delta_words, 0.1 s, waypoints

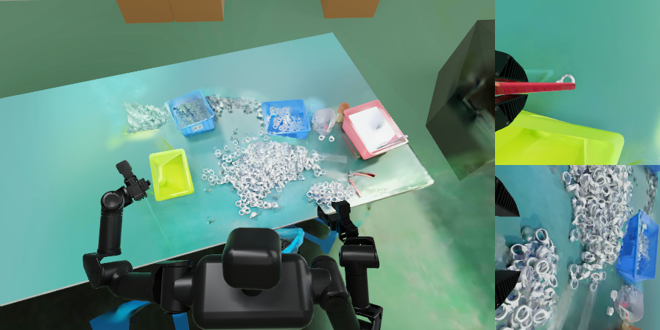R 338 1198 455, -21 59 78, 96 -1 26, 60. L -522 1178 547, -24 88 41, 84 -2 54, 14. Camera 1307, -2 87 49, 100 2 0

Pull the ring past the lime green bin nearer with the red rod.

R left 2 tipaway 0 open 1 L right 5 up 23 near 3 tipaway 1 cw 3 tipleft 1 close 14
